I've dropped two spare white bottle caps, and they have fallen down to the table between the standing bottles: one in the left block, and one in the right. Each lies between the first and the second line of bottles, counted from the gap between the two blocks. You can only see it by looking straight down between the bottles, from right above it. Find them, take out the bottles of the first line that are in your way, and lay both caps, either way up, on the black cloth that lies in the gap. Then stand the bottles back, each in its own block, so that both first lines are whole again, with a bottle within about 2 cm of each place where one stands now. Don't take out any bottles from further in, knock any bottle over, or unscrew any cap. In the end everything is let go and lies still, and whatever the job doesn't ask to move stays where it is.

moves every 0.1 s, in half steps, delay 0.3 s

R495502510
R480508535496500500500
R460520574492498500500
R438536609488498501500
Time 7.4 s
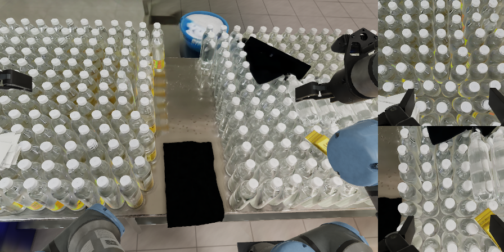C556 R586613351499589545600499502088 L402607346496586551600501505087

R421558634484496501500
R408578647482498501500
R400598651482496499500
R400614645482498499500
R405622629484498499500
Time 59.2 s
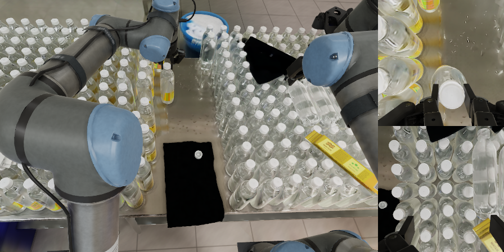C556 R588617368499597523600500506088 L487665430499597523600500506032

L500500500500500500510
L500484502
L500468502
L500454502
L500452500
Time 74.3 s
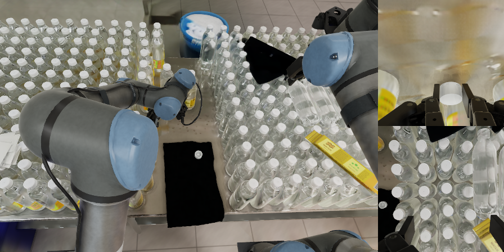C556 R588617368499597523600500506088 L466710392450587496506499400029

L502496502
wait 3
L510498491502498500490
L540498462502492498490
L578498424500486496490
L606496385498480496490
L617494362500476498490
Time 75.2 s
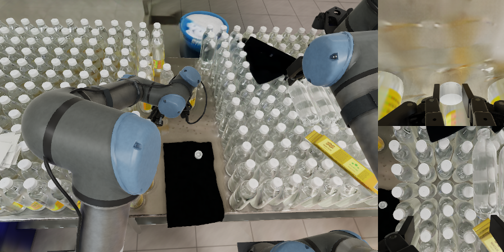C556 R588617368499597523600500506088 L470708391450587497507500400029

L612490350500474502490
L596490355500474502490
L572490378498478504490
L542492418500486502490
L518496463
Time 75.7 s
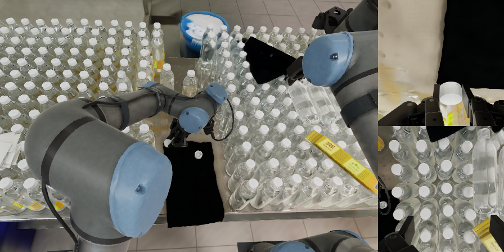C556 R588617368499597523600500506088 L494707364453587488524500403029

L503498490
hold
hold
hold
L500512500
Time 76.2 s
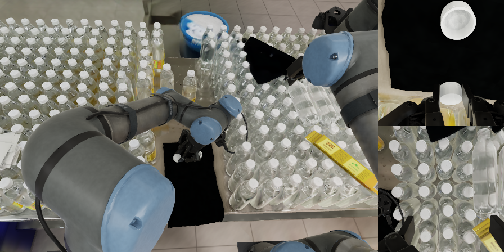C556 R588617368499597523600500506088 L501705350453587484531500405029

L500524500
L500532500
L498526498
L500518498
L500508498498500502517
L500504498498500502517
L500502500500500500517
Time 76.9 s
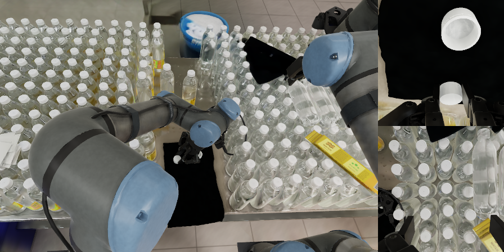C556 R588617368499597523600500506088 L501709350453587485531500405029

L500502500500500500513
L502482500
L504458502
L509436518504494496500
L510426533508486494500
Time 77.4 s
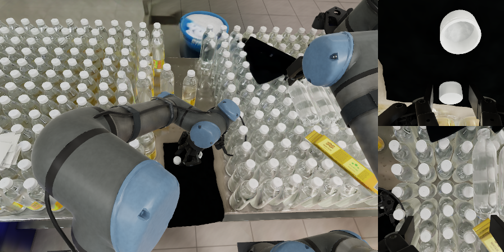C556 R588617368499597523600500506088 L502710350452586484531500405046

L511432553514474491500
L509444563519468489500
L508452573521464487500
L510452573519466487500
L510452575519466487500
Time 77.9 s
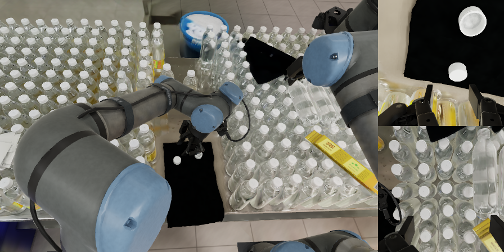C556 R588617368499597523600500506088 L503697356457589484541504409046

L510454573519466487500
L508454573521464487500
L510452573521464487500
L508452573521464487500
L508452575519466485500
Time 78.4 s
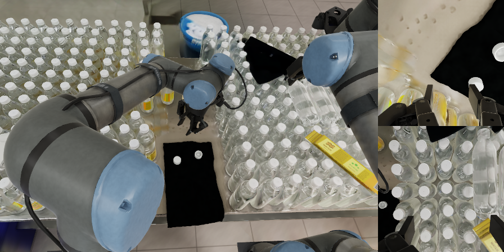C556 R588617368499597523600500506088 L506686373470595488565511425046

L508454573519466485500
L508454573519464487500
L510456573519464489500
L508456575519464487500
L508456575519466487500
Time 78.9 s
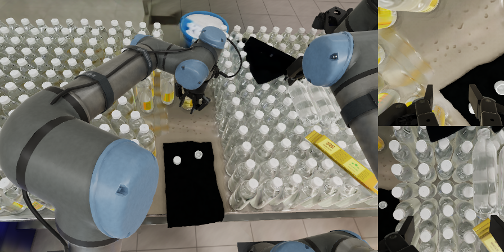C556 R588617368499597523600500506088 L508675389483599497585513448046

L508456575519464487500
L508456575519466487500
L508456573519464487500
L508456573519466487500
L508456575519464487500
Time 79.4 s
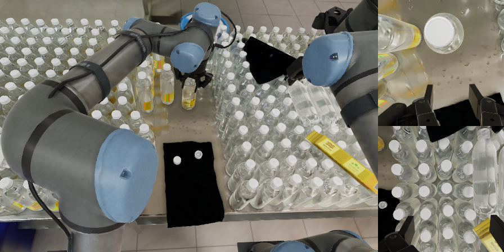C556 R588617368499597523600500506088 L510665406492599508597509476046

L507464560517472489500
L504472548512478493500
L503488524506488496500
L499496512502494498500
hold
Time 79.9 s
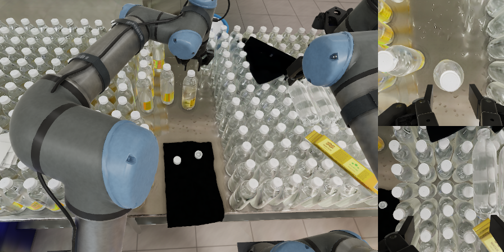C556 R588617368499597523600500506088 L512655421498598521600501502046

hold
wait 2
L498508502
L500520502
L500524500
L500518500
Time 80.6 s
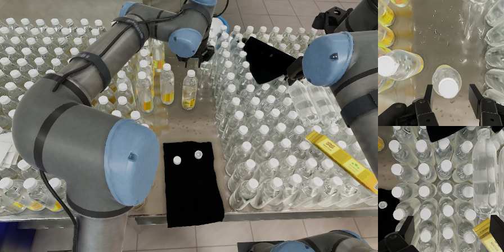C556 R588617368499597523600500506088 L512654423499597523600500506046

L500508500
hold
hold
hold
hold
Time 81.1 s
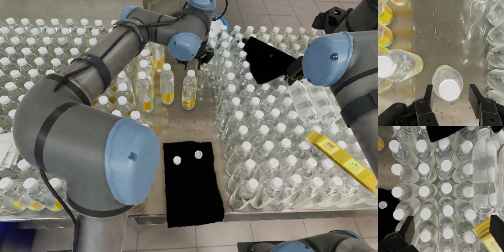C556 R588617368499597523600500506088 L512657423499597523600500506046

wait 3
L500510498
L500522496
L500520494
L500518496
L500520498
L500526498
L500522498
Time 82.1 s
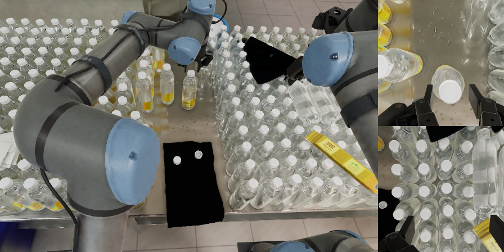C556 R588617368499597523600500506087 L512660423499597523600500506046

L500518498
L500516498
L500514498500500500460
L500510498500500500460
L500506498500500500460
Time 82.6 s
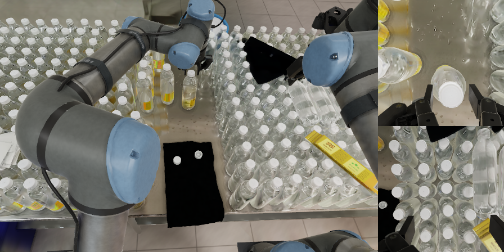C556 R588617368499597523600500506087 L512664423499597523600500506046

L500504498500500502469
L500504498500500502469
L500504498498500502469
L496492494
L494480492
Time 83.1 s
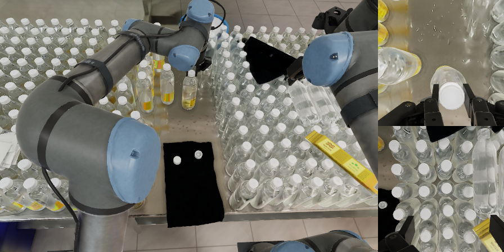C556 R588617368499597523600500506087 L512665423499597523600500506031

L489470483
L487466481
L489476485
L494488494
L498494500
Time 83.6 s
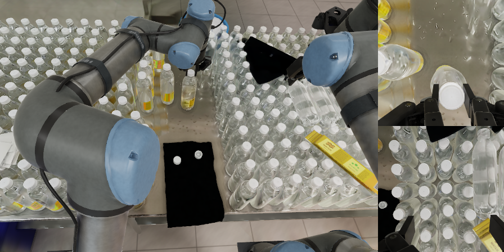C556 R588617368499597523600500506087 L511663421498598522600501506031

L498496498
L500494500
L500494500
L500496500
hold
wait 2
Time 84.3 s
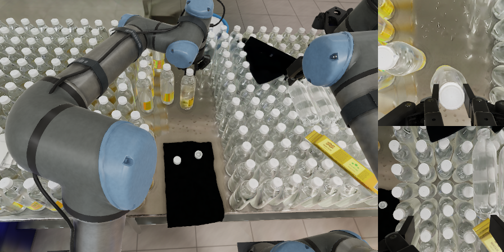C556 R588617368499597523600500506087 L510661420498597522600501506031

hold
L490498491
L467492472
L435488443
L408488413
L395494391
L396500379
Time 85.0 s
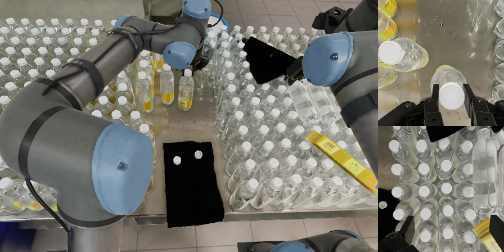C556 R588617368499597523600500506087 L506660417498597522600500506031

L408508381
L427512400
L453512434
L479506471
L494502494
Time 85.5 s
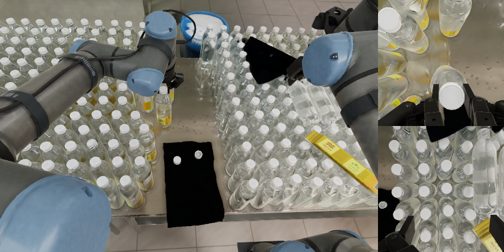C556 R588617368499597523600500506087 L484659392498597522600500506031

hold
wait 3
L490504499
L478508499
L468510496
L468510496
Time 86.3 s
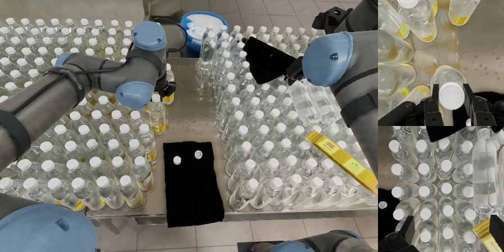C556 R588617368499597523600500506087 L480661386498597523600500506031

L470508496
L472508499
L478506499
L482508499
L486510497
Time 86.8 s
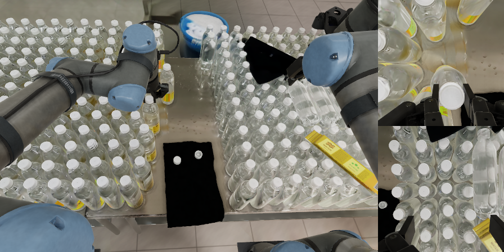C556 R588617368499597523600500506087 L473663385498597522600500506031

L490512497
L494512498
L498506500500500500515
L498504500500500500515
L500502500500500500515
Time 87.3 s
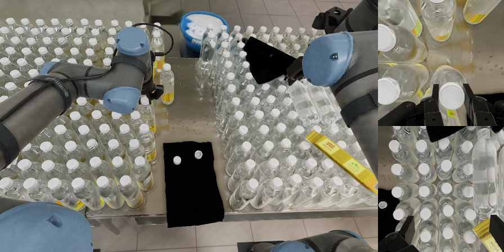C556 R588617368499597523600500506087 L470664385498597523600500506031

L500502500500500500511
L500486498
L500470498
L500456500
L500456500
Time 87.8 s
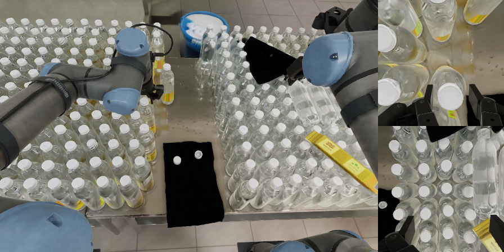C556 R588617368499597523600500506087 L469665385498597523600500506045

L500472500
L500488500
hold
hold
L503498510
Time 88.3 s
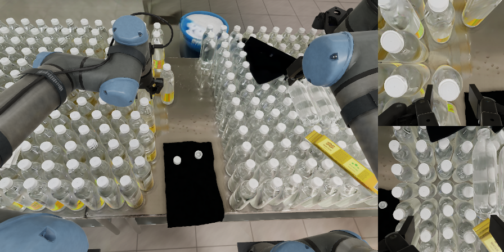C556 R588617368499597523600500506087 L469657385498597523600500506045

L512492541
L526488581
L540486618
L551492639
L557500645
L559510639
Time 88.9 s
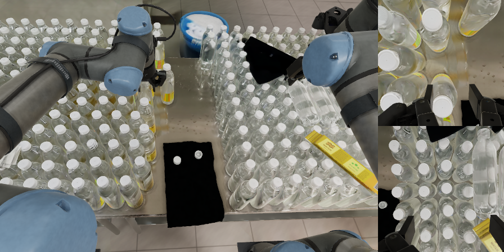C556 R588617368499597523600500506087 L472655395498597523600500506045

L554518621
L545522594
L529518558
L513510525
L504504504
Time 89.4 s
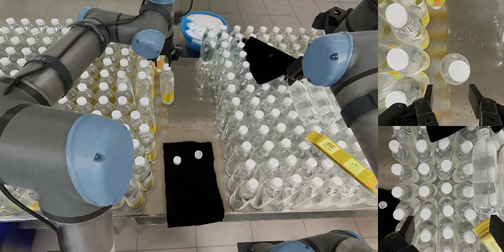C556 R588617368499597523600500506087 L485655426498597523600500506045

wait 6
L498512498
L498522494
L498520494
L498518498
L500516500
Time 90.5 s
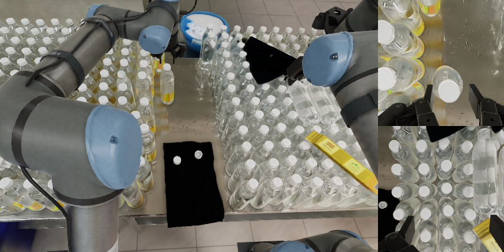C556 R588617368499597523600500506087 L487658431498597523600500506045

L500524500
L500522498
L500518498
L500516498
L498514500500500500460
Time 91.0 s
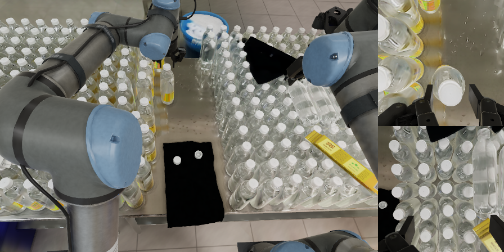C556 R588617368499597523600500506087 L487663430498597523600500506045

L498510500500500500460
L498504500500500500460
L500504500500500500468
L500504500500500500468
L500504498500500500468
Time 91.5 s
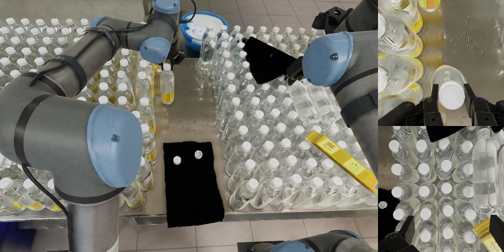C556 R588617368499597523600500506087 L487665430498597523600500506032

L498492494
L497480490
L497470482
L497464478
L497474484
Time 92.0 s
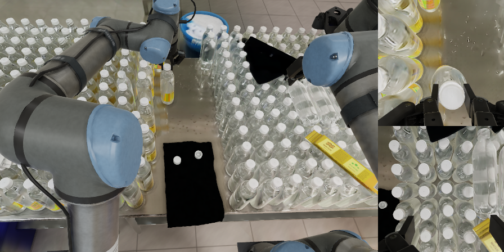C556 R588617368499597523600500506087 L487665430498597523600500506032

L498486492
L500494500
L500494500
L500494500
L500496500
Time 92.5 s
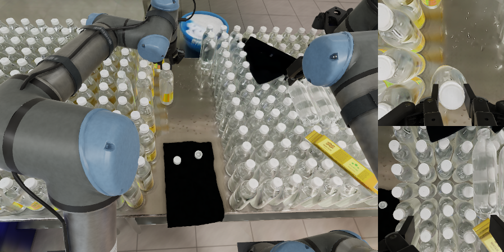C556 R588617368499597523600500506087 L487661427498597523600500506032

hold
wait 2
L495498488
L482498455
L464496414
L456500388
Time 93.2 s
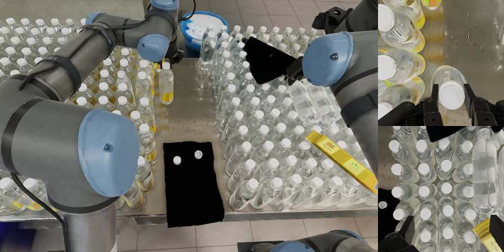C556 R588617368499597523600500506087 L486660426498597523600500506032

L458502388
L470506418
L486502461
L496502492
hold
